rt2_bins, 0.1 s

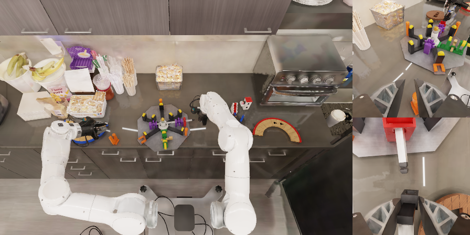R 593 -116 53, 19 10 -98, 98 1 19, 22. L 470 423 175, 50 -61 -62, -78 -62 -2, 14. Camera -111 26 1234, 51 1 -86, 1 -100 -1

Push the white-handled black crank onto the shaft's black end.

0 127 130 128 128 128 131 255 128 128 128 128 128 128 207
